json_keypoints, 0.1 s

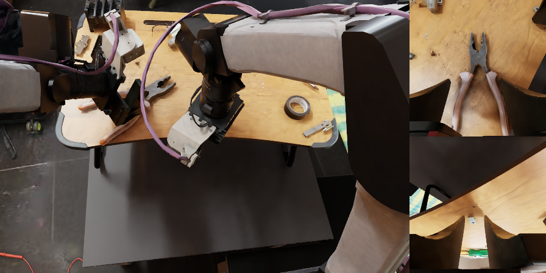R 353 -114 17, 1 0 -100, 65 76 1, 33. L 418 62 33, 40 -73 -56, -88 -47 -2, 87. Camera 56 6 541, 43 -14 -89, -15 -99 9
{"right": {"points": [352.2, -113.8, 136.8, 336.2, -133.7, 16.7, 370.4, -93.5, 17.0]}, "left": {"points": [370.9, 149.4, 100.1, 371.2, 37.2, 31.7, 465.7, 87.2, 33.6]}}

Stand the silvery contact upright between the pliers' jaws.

{"right": {"points": [354.0, -115.0, 130.9, 335.4, -134.9, 11.1, 369.5, -95.7, 10.6]}, "left": {"points": [364.9, 150.9, 94.7, 365.3, 39.7, 24.8, 459.0, 91.4, 24.9]}}
